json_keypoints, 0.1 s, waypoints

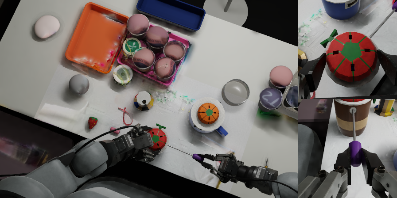R 249 -94 92, 2 85 -53, 100 -3 0, 18. L 251 62 111, 42 -45 -78, -73 -69 0, 72. Camera 141 41 1317, 19 7 -98, 36 -93 0
{"right": {"points": [246.1, -196.1, 154.9, 230.0, -93.6, 91.7, 267.6, -94.6, 91.8]}, "left": {"points": [200.1, 116.5, 204.9, 217.7, 30.8, 110.8, 284.4, 94.0, 110.6]}}

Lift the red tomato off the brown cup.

{"right": {"points": [244.1, -232.6, 145.8, 238.2, -130.7, 82.0, 258.2, -131.5, 81.9]}, "left": {"points": [202.2, 116.3, 205.7, 233.5, 45.0, 110.9, 270.6, 80.0, 110.6]}}
